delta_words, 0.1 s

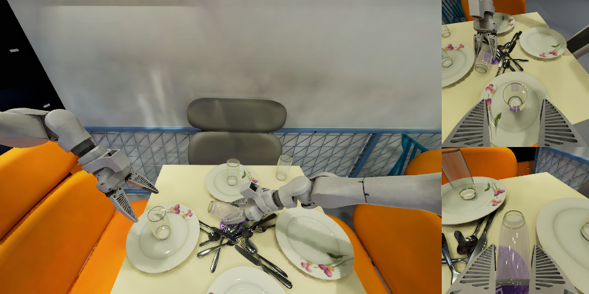R 35 662 450, -66 71 26, 37 0 93, 76. L -253 509 378, 56 82 -15, -27 0 -96, 107. Base. Camera 692, 0 58 81, 100 0 0

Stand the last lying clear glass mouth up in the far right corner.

R close 8 L right 0 open 1 B500500500
